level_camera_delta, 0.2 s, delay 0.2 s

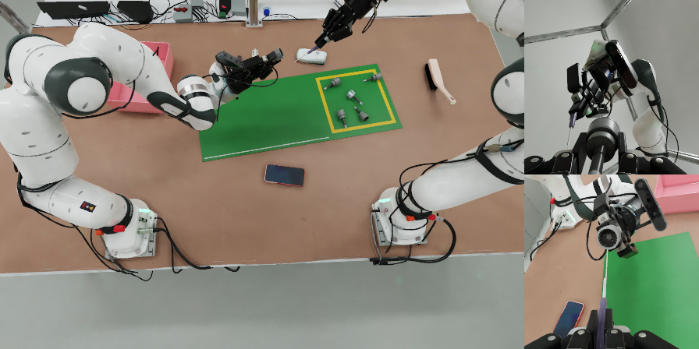R 186 623 635, -66 66 -36, -21 29 93, 10. L 45 652 601, 82 -54 17, -46 -81 -37, 32. Camera 1018, 1 95 31, 100 -1 0

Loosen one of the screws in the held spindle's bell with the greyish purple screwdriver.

R495556505502491510490 L501501500485510497468
